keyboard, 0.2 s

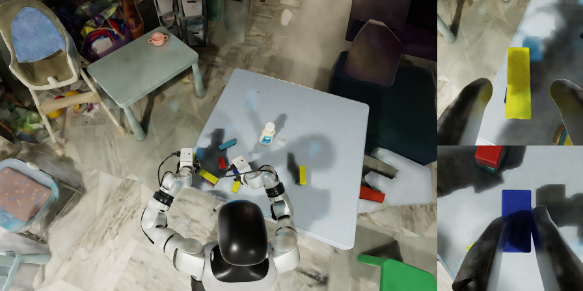R 89 953 370, -26 85 46, 84 -4 54, 25. L -123 920 420, 2 69 72, 100 1 -4, 47. Camera 1019, 0 88 47, 100 0 0

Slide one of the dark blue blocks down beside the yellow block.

R> d28 f11 s42 q15 x25 L> a1 f1 s1
